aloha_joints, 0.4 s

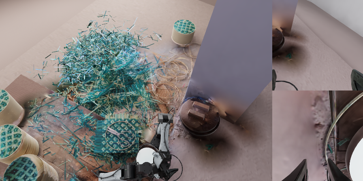R joints 116 89 64 -60 -3 30, -131 22 147, -9 5 -99, 99 -7 -9, 28. L joints -147 50 90 -49 -16 -26, -168 68 545, -65 -74 -15, -73 56 40, 98. Camera -146 426 1751, 27 -47 -84, -87 -49 0
[-2.574, 0.870, 1.573, -0.861, -0.279, -0.456, 0.99, 2.021, 1.551, 1.110, -1.041, -0.057, 0.526, 0.28]

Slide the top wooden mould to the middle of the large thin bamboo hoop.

[-2.574, 0.870, 1.573, -0.861, -0.279, -0.456, 1.00, 2.078, 1.498, 1.286, -1.331, -0.041, 0.605, 0.51]
